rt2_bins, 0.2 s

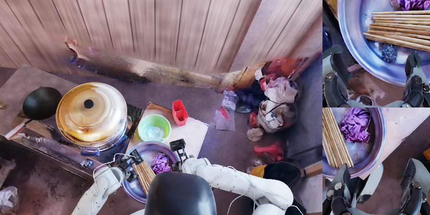R 359 -63 232, 34 16 -93, 43 -90 0, 89. L 331 191 154, 47 -26 -84, -71 -68 -19, 92. Camera 65 33 1341, 47 3 -88, 11 -99 2

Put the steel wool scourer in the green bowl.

0 128 128 128 128 128 128 64 124 127 122 142 147 114 70
